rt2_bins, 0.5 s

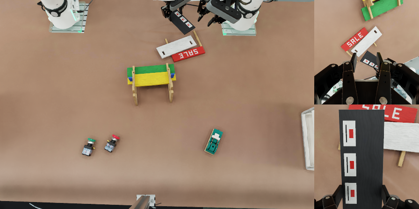R 36 131 103, 5 19 -98, 54 -83 -13, 71. L 272 229 333, -8 -32 -95, -26 -91 33, 44. Camera 891 38 1033, -34 -1 -94, -1 100 0

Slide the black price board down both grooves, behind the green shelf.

0 155 113 167 167 139 110 166 121 84 144 91 136 147 129
